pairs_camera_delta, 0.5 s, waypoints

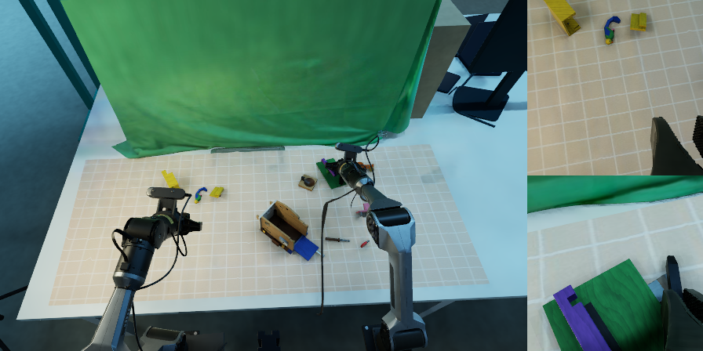R 298 -38 1232, 8 -15 99, 99 16 -5, 7. L -217 117 860, 8 2 100, 99 9 -8, 23. Camera 1027, -2 -56 -83

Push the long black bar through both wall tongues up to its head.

R: position x=-14 y=-20 z=-39 rotation rx=-0.2 ry=+0.3 rz=-0.1 grip=-7 | L: position x=+46 y=-14 z=+16 rotation rx=+7.1 ry=+7.7 rz=-11.5 grip=+10
